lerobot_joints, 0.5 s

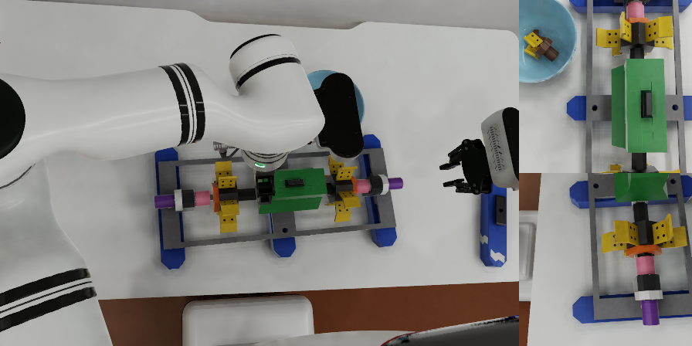R joints 50 54 36 90 103 -63 -239, 309 -257 208, -2 17 -98, 100 7 0, 24. L joints -76 -76 -34 -92 -92 70 195, 307 76 234, 1 -14 -99, -100 -6 0, 57. Camera 153 197 892, 23 -17 -96, -5 -98 17
{"right_j1.pos": 49.9, "right_j2.pos": 53.9, "right_j3.pos": 35.6, "right_j4.pos": 89.6, "right_j5.pos": 102.8, "right_j6.pos": -63.1, "right_j7.pos": -239.5, "right_grip.pos": 41, "left_j1.pos": -76.2, "left_j2.pos": -76.1, "left_j3.pos": -34.2, "left_j4.pos": -91.8, "left_j5.pos": -92.2, "left_j6.pos": 69.6, "left_j7.pos": 194.5, "left_grip.pos": 99}

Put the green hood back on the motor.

{"done": true}
